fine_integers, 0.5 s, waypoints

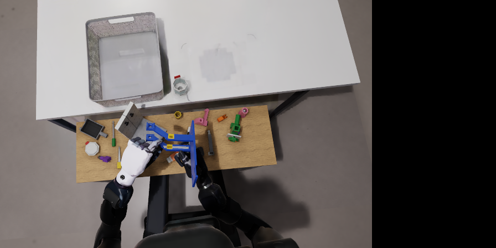R 322 -22 235, 44 18 88, 90 -11 -42, 19, tips -54 91 159, -59 133 171, -48 91 112, -66 101 104, -85 106 97. L 344 33 237, 49 -78 -38, 38 -19 90, 27, tips -5 94 163, -6 147 169, 13 109 112, 26 107 111, 47 108 113. Camera 208 -24 1061, 22 -3 -97, -16 -99 -1
32224,-2231,23531,-5193,1933,-16041,1929,-5415,9145,15905,-5872,13287,17098,-4801,9070,11195,-6582,10062,10393,-8452,10573,9658,34415,3307,23720,18127,7523,2221,2670,-477,9356,16273,-574,14728,16941,1266,10915,11241,2639,10653,11105,4680,10843,11334

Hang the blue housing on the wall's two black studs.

32201,-2215,23632,-5196,1932,-16041,3494,-5453,8923,15988,-5899,13689,17197,-4798,9071,11190,-6582,10062,10393,-8452,10573,9658,34439,3309,23686,18113,7469,2290,0,-458,10053,16113,-566,13870,16693,1265,10916,11238,2639,10653,11105,4680,10843,11334
